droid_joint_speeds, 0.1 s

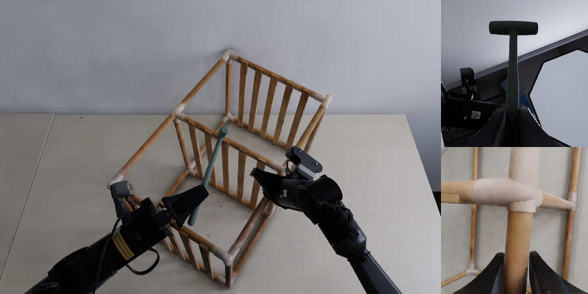R joints 34 84 -89 0 70 61, 299 -100 325, 42 28 -86, -34 -83 -44, 18. L joints -54 55 -69 13 15 -82, 188 47 539, 63 -78 9, -34 -17 93, 12. Camera -33 -13 1056, 52 5 -85, 7 -100 -1

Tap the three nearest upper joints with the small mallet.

[0.03, -0.01, 0.01, -0.05, 0.00, 0.04, 1.00, 0.00, 0.00, 0.00, 0.00, 0.00, 0.00, 1.00]
